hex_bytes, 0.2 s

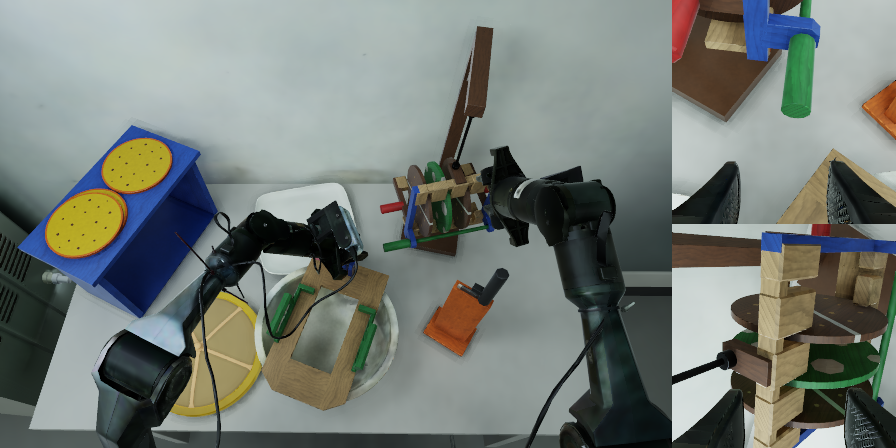R 230 588 408, -10 76 64, 25 64 -73, 41. L 23 756 402, 75 62 23, 30 -1 -95, 35. Camera 944, -2 86 51, 100 2 0

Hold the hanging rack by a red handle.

95378986882B7E68CC93088D8308F379386388DA46
